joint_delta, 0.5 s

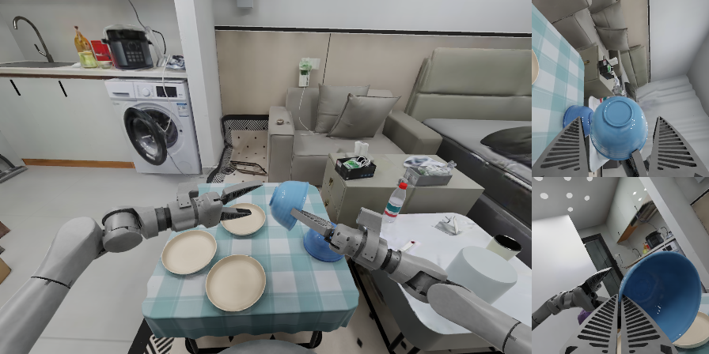R joints -55 -55 -25 -97 76 7 47, 500 -75 296, 49 86 16, 80 -37 -47, 1. L joints 47 36 0 -100 -118 55 10, 555 50 300, 52 -84 -17, -12 -27 96, 119. Base. Camera 44 21 713, 84 -1 -55, 0 -100 2

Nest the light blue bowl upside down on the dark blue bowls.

R498500502499502500502499 L476488525516515498497489 B500500500
